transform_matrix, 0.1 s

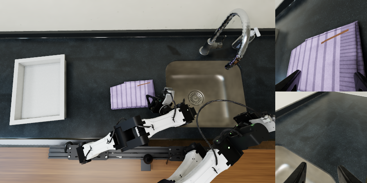R 163 -493 224, 52 -78 -35, -83 -55 -1, 33. L 272 -72 80, 68 52 -52, 4 -73 -68, 67. Camera 93 -20 915, 24 3 -97, 1 -100 -3
right matrix: 0.191 -0.834 0.517 0.163 -0.299 -0.552 -0.779 -0.493 0.935 -0.005 -0.355 0.224; gripper: 0.033
left matrix: 0.734 0.037 0.678 0.272 -0.441 -0.733 0.518 -0.072 0.516 -0.679 -0.522 0.080; gripper: 0.067

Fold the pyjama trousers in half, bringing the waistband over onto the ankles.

right matrix: 0.192 -0.834 0.518 0.163 -0.298 -0.552 -0.779 -0.493 0.935 -0.005 -0.355 0.223; gripper: 0.034
left matrix: 0.734 0.037 0.678 0.272 -0.440 -0.734 0.517 -0.071 0.516 -0.679 -0.522 0.080
